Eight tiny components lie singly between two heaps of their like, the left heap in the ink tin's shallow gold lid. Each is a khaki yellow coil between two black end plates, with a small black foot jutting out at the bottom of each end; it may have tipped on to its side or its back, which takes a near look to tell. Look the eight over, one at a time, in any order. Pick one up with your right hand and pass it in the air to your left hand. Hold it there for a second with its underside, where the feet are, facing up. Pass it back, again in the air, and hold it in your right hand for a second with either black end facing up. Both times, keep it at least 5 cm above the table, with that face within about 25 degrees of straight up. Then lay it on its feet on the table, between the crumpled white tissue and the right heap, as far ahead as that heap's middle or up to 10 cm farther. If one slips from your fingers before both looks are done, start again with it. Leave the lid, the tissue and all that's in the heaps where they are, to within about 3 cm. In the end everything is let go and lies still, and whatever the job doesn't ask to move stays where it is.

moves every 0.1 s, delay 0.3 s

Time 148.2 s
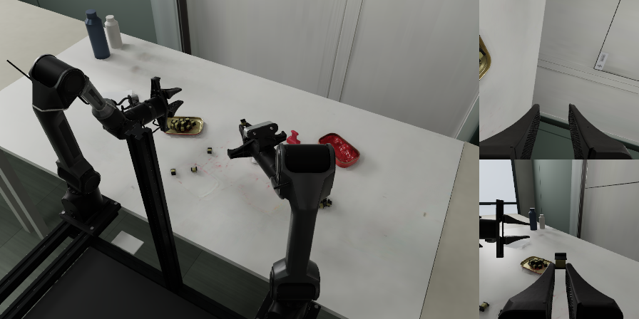C546 R504687461453506588588499547012 L452691497557516581489404526033

hold
hold
R506503500498502499500
R513505500496505498500
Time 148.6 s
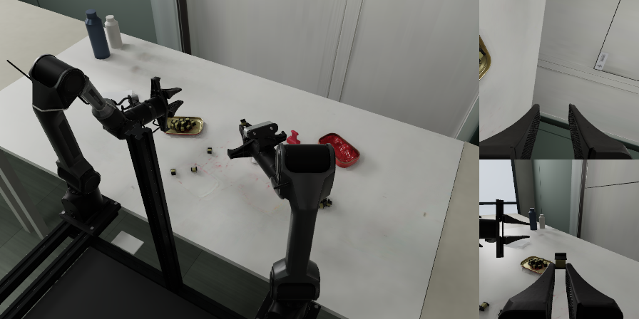C546 R504687461453506588588499547012 L452691497557516581489404526033

R526514499487511497500
R539522498480517496500
R547533497470523497500
R549540496463526498500
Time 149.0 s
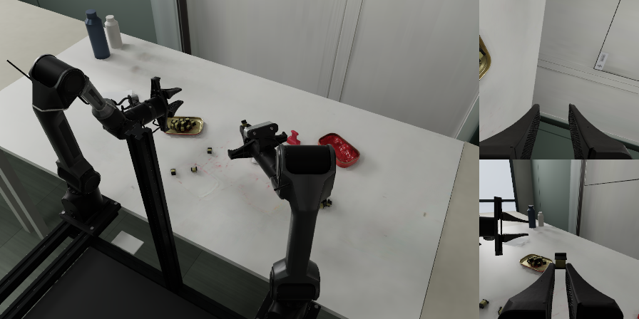C546 R506689460457511589590499544012 L452691497557516581489404526033

R545543496459527500500
R540539497458526502500
R532537497458526505500
R528537496457527507500
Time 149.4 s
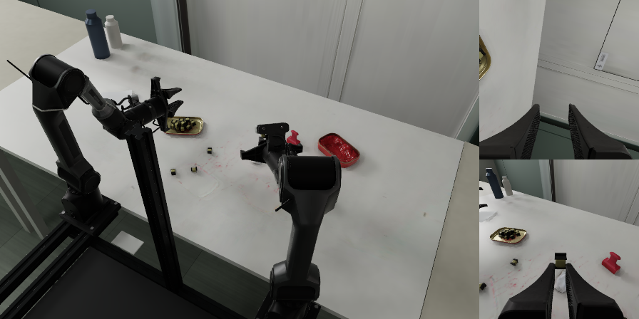C546 R522702458483548586599506516012 L452691497557516581489404526033

R523542495455527508500
R519544493454527510500
R514545492458523509500
R512545492462520508500
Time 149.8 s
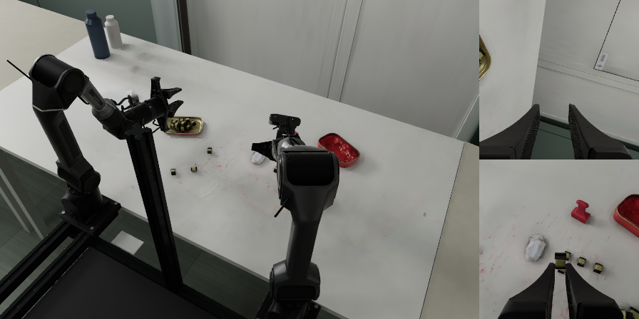C546 R533714455502583556598510482012 L452691497557516581489404526033

R509536494475513505500
R506527496485507503500
R504515499494503501500
R504508502497502500500
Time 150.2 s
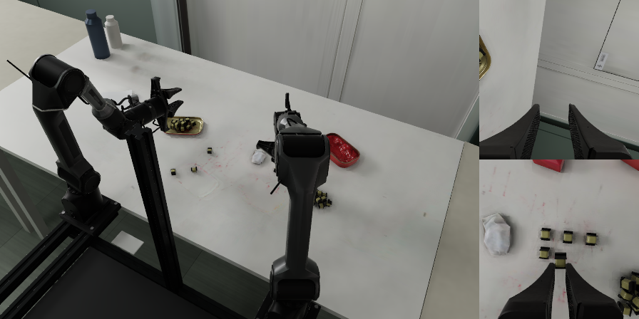C546 R535728452503599515590504457012 L452691497557516581489404526033

R504504503
R504502503
R504502502
R504502501
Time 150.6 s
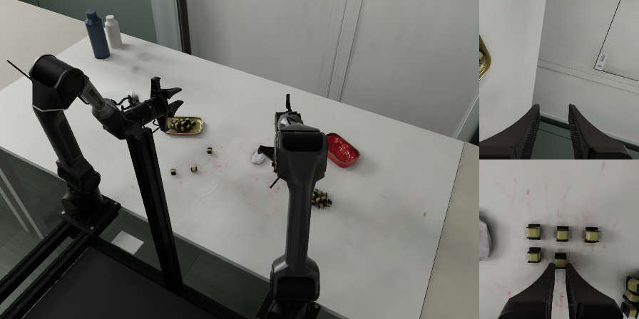C546 R535731451503599510590502456012 L452691497557516581489404526033

R503502502
R503501501
R502501501
hold
hold
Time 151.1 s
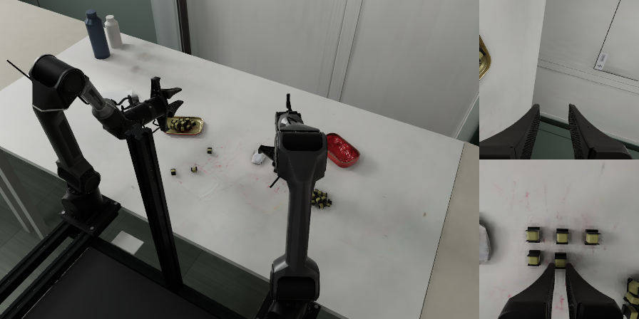C546 R536732452503599510589502455012 L452691497557516581489404526033

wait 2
R500499500500500500515
R500499500500500500515
R498494498501499500510
R496489497502498500500
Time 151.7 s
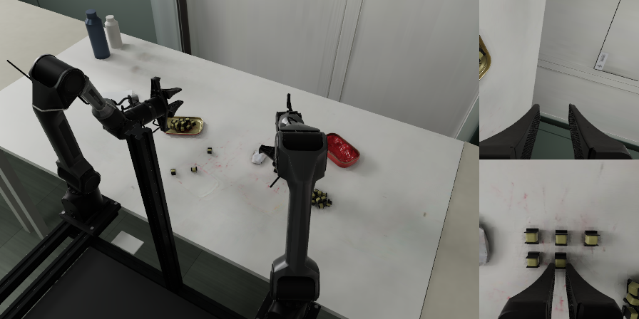C546 R536732452503599510589502454018 L452691497557516581489404526033

R488483496502486499500
R480480495501473499500
R469482495499458498500
R460485497498449497500
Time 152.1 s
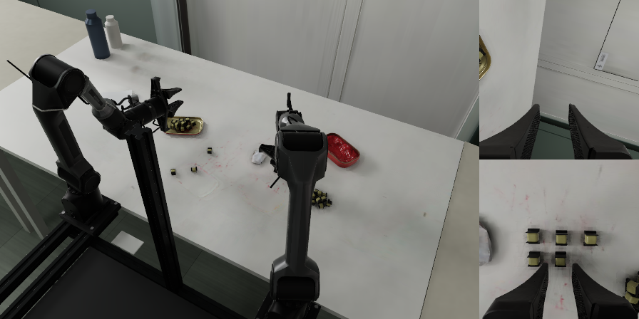C546 R536730452503599512590503456027 L452691497557516581489404526033

R454487500498445497500
R452486503499444498500
R449488505500443499505
R447492505500443499505
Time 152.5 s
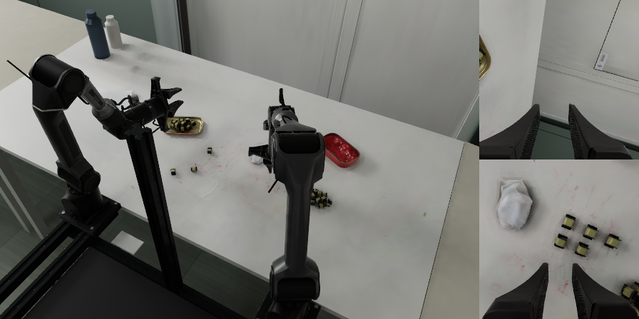C546 R526725452500600510600500506027 L452691497557516581489404526033

R445496505501443499500
R443497506502444499500
R440498507503444499500
R439498507504445500500
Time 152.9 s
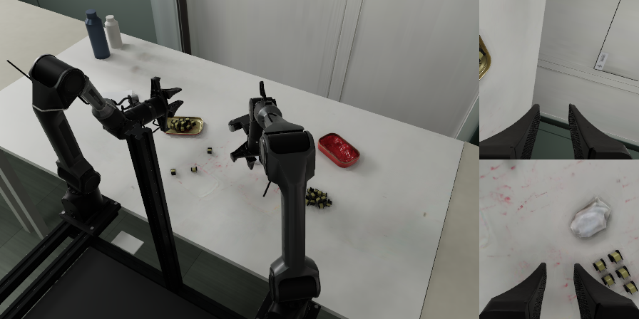C546 R510722456495600508577499564032 L452691497557516581489404526033

R436501507505445500500
R435502507505445500500
R444505505505454500500
R453507503504462501500
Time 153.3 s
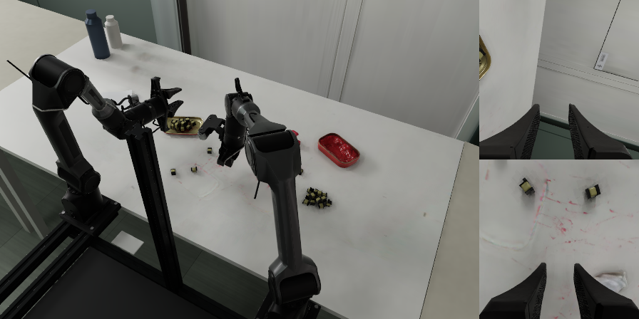C546 R490721460490599508525495597032 L452691497557516581489404526033

R470506501502477501500
R482505500501488501500
R491503499500495501500
R494501498
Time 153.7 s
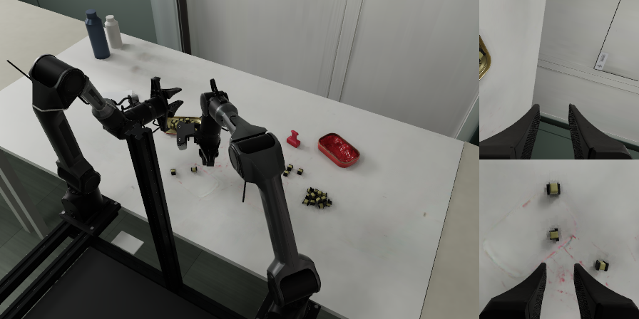C546 R473724463486599507480491598032 L452691497557516581489404526033

R495500498
R495499498
R495499498
R495499498
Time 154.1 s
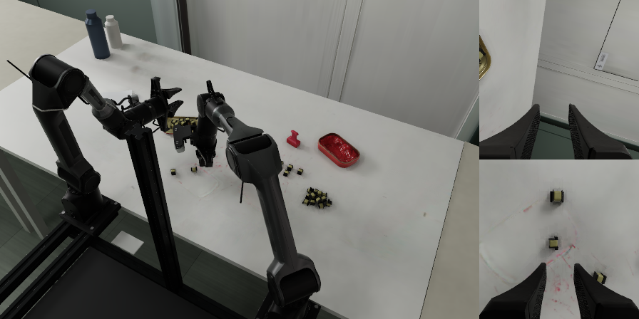C546 R472725463486599506478491597032 L452691497557516581489404526033

R496499499
R497499499
R498499499
hold
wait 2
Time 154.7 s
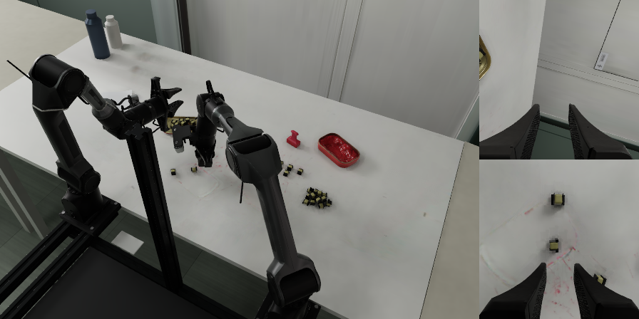C546 R471724462485599506477491597032 L452691497557516581489404526033

hold
R498501499
R496503498500499500500
R493510496498499499500
R491518495497498498500
R493521496496499498500
R497521498497500498500
R500515500
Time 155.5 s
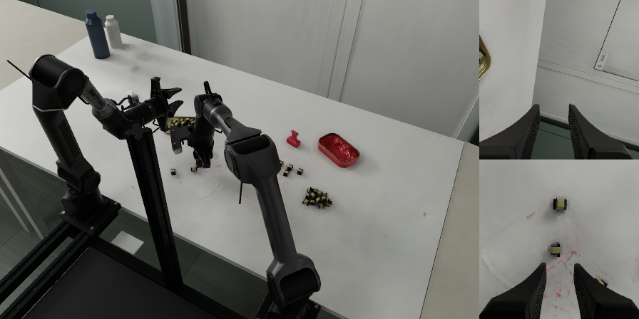C546 R469726461485599505475492597032 L452691497557516581489404526033

R501509501
R501504501
R501503501
R501503501
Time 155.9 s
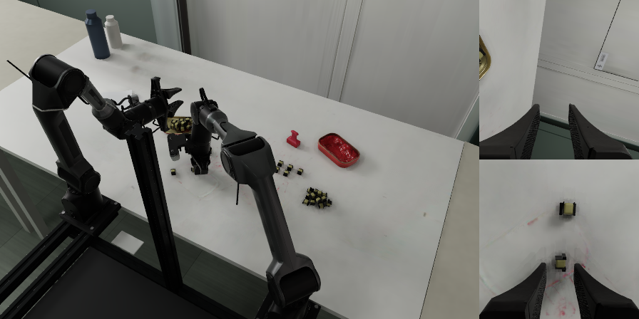C546 R468732460487599501474495596032 L452691497557516581489404526033

R501502501
R501502501
R501502501
R501502501
R501502500
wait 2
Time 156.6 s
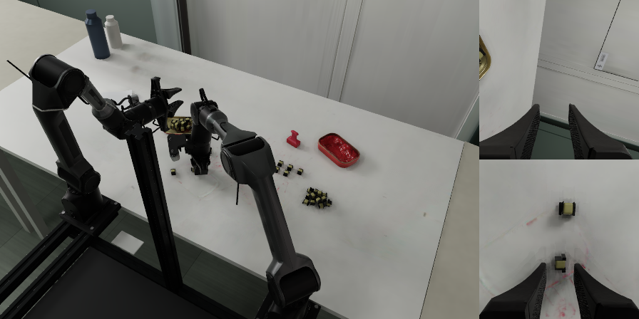C546 R468732460487599502475495597032 L452691497557516581489404526033

hold
R501501499499500500476
R501501499499500500476
R501501499499500500489
hold
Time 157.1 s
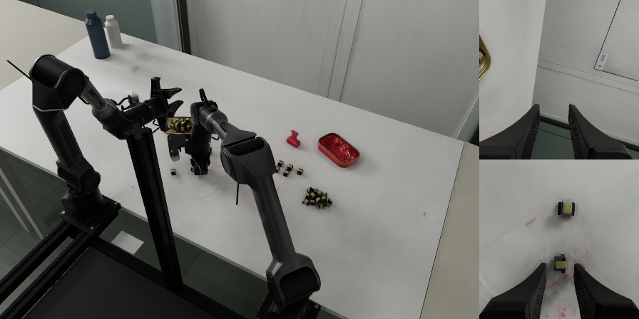C546 R468732460487599502475495597019 L452691497557516581489404526033

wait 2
R501494500502500500505
R501488500504500500500
R506480500515500499500 L503499494501502501500
R509471503526499499500 L506499488502504503500
R511464506538497501500 L512499474508510509500
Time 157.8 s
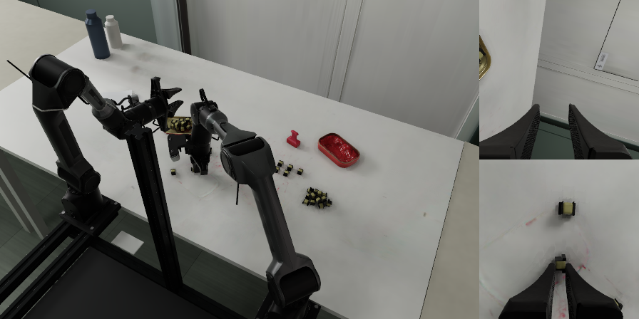C546 R468732460487599501475495597012 L452691497557516581489404526033

R513462508544495504500 L518499460513515515500
R516461508545492509500 L523499449522520522500
R518461507544490513500 L526497445529523527500
R522459506542490518500 L525495447535524529500
